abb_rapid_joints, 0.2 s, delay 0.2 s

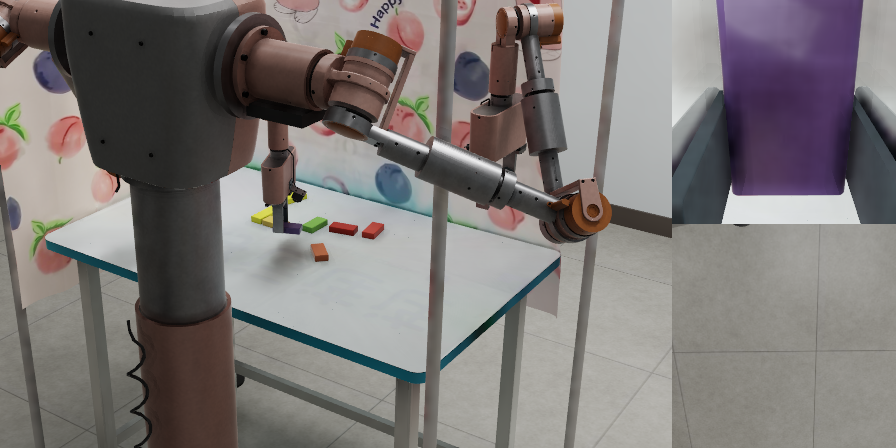R joints 142 -40 -95 -118 90 148 -39, 260 -488 325, -1 -1 -100, 100 -2 -1, 78. L joints -115 -97 151 -88 -20 105 2, 408 90 62, -1 -1 -100, -92 -40 1, 29. Camera -1244 -1203 1015, 75 52 -41, 57 -82 0
T_ROB_R: MoveAbsJ [142.1,-39.6,-95.2,-118.1,90.3,147.8,-39.5], vmax, fine, tool0;
T_ROB_R: g_MoveTo 78.0;
T_ROB_L: MoveAbsJ [-115.4,-96.8,150.7,-87.9,-20.2,105.3,1.6], vmax, fine, tool0;
T_ROB_L: g_MoveTo 28.8;

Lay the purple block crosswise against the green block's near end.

T_ROB_L: MoveAbsJ [-123.1,-94.7,149.0,-84.6,-26.8,104.7,16.3], vmax, fine, tool0;
T_ROB_L: g_MoveTo 21.3;
